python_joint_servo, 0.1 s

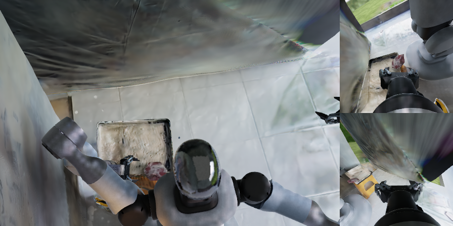R joints -144 33 137 89 49 -33 -80, 297 -579 897, 71 39 -59, 48 -88 -1, 103. L joints 95 60 -4 -136 -32 -26 -16, 242 181 604, 15 -57 -81, -93 20 -31, 80. Camera -334 136 2379, 42 -7 -90, -16 -99 0
right.servo_j([-2.519, 0.572, 2.395, 1.552, 0.856, -0.569, -1.403])
right.gripper.move(0.103)
left.servo_j([1.654, 1.053, -0.076, -2.371, -0.553, -0.458, -0.286])
left.gripper.move(0.080)

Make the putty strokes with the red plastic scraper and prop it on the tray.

left.servo_j([1.658, 1.051, -0.041, -2.379, -0.526, -0.476, -0.239])
